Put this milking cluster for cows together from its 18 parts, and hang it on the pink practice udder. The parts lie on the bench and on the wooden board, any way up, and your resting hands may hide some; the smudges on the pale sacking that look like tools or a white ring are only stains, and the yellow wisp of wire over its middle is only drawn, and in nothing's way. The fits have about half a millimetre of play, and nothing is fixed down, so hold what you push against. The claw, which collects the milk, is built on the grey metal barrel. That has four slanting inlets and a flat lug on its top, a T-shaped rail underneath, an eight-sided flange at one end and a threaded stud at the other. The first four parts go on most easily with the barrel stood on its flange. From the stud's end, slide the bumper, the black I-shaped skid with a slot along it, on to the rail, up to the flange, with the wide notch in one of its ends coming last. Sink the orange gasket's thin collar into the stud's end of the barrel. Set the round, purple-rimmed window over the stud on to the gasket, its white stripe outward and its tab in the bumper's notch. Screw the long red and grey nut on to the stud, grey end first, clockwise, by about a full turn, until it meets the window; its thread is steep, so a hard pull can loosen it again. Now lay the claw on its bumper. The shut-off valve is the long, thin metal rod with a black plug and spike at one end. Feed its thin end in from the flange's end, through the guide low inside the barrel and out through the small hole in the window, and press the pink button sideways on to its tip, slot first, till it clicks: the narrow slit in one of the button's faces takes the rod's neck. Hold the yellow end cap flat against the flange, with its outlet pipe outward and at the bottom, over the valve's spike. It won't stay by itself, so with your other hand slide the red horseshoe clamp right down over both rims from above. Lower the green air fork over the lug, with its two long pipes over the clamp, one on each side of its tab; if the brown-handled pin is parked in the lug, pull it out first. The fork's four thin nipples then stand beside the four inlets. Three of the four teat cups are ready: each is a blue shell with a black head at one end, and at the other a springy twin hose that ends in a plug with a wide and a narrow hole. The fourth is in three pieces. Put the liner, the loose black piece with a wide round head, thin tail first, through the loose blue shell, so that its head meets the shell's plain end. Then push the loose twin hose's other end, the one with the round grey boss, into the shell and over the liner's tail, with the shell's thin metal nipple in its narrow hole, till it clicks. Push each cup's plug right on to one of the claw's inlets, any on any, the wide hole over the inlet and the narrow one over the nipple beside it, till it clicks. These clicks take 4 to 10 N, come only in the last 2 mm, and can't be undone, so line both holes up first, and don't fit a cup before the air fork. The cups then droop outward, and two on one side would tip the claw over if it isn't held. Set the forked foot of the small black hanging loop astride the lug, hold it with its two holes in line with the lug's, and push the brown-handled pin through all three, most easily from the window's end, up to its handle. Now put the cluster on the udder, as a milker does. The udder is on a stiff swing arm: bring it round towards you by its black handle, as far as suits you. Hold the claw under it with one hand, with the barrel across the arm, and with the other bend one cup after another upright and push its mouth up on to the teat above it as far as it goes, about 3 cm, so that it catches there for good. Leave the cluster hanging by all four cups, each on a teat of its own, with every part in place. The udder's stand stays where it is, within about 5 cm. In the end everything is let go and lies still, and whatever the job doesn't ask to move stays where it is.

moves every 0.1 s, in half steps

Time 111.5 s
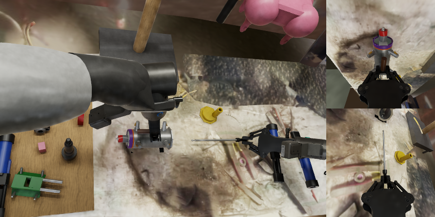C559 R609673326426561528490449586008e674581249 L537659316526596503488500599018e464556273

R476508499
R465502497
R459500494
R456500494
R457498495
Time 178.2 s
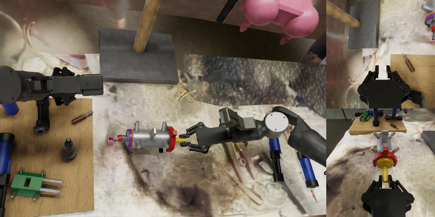C559 R558673320413549492490497599017e657597273 L485654342542574553511554416022e425580237

L502466521533532535500
L506466514535532533500
L507466504536534529500e492504479
L507466498536536526500e491508472
L505468491537536522500
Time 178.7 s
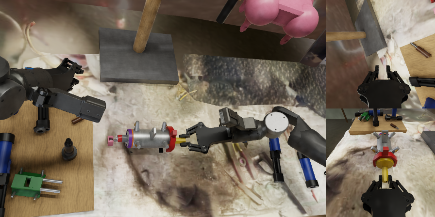C559 R558673320413549492490497599017e657597273 L486646345540566564469575442022e424579234

L508468486539538520500
L507472476537538519500
L508470472536538518500
L506472464536538515500
L506472462537540513500
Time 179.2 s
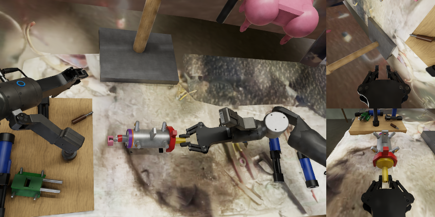C559 R558673320413549492490497599017e657597273 L488638338555550567442580488022e421580224

L506478456536542512500
L506482453534542513500
L500486450534540513500
L499486449533542512500
L496492446533542512500
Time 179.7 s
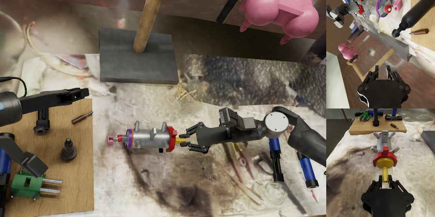C559 R558673320413549492490497599017e657597273 L491633325575537555438568539022e420580217

L493494446533542512500
L490500444530544515500
L488502447530544515500
L483506448529544516500
L480512448529544519500
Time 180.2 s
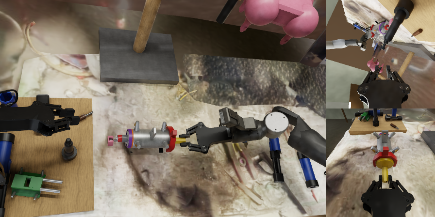C559 R558673320413549492490497599017e657597273 L488634309588537530455544578022e420580216

L476518450527544521500
L473524450526544522500
L466532451525544526500
L459536453525544529500
L452542454522540535500
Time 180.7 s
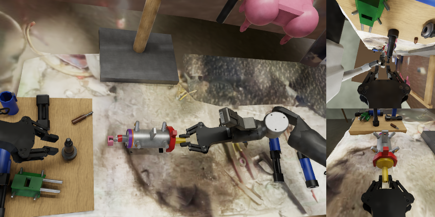C559 R558673320413549492490497599017e657597273 L481641297585552505483518597022e420580218

L448548453521538536500
L450546454518530534500
L451546459513524532500
L460538464510516527500
L468530470509510520500
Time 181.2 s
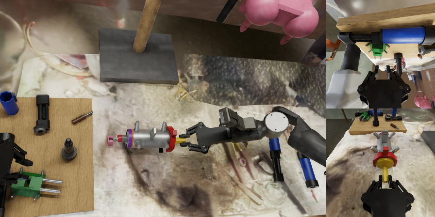C559 R558673320413549492490497599017e657597273 L467655285563577494507502600022e420580213

L481520479506504511500
L490510487503502506500
L496504496
hold
hold
